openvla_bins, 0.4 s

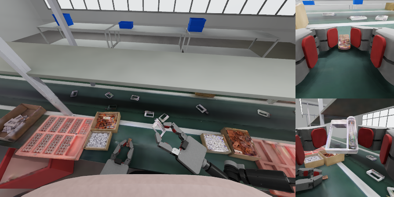R 67 175 579, -78 -56 29, 61 -56 56, 33. L -146 332 755, 25 -57 78, 96 23 -15, 21. Base. Camera 801, 1 -69 -73

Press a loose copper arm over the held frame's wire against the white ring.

128 128 128 128 128 128 57 127 127 128 128 127 127 49 128 128 128
